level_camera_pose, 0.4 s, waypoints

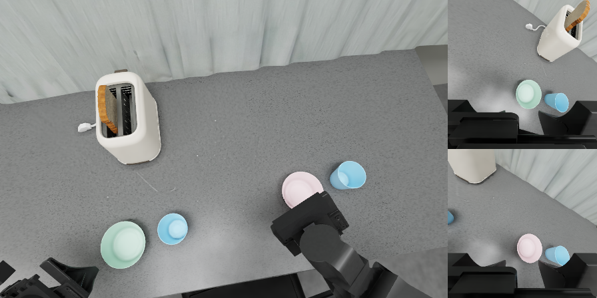R 181 575 34, -17 71 69, 81 -31 51, 74. L -300 581 -96, -3 81 59, 82 -32 48, 74. Camera 732, 0 95 32, 100 0 0
R545644258483571569581469551074 L425645226497581559582468548074

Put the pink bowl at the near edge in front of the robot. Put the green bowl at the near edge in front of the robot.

R546642258485572568580468550074 L425643226497581559582468548074
